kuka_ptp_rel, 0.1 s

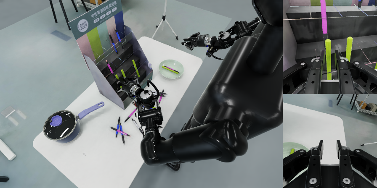R joints -19 -80 60 118 69 10 33, 358 -426 207, 87 -9 -49, 5 -96 27, 30. L joints -31 8 -40 -84 -53 12 -36, 519 75 182, 90 -27 -35, -27 -96 4, 23. Camera 103 451 860, 32 -45 -84, -82 -58 0

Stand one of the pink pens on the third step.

R: GRIP(29.8)
L: GRIP(22.8)
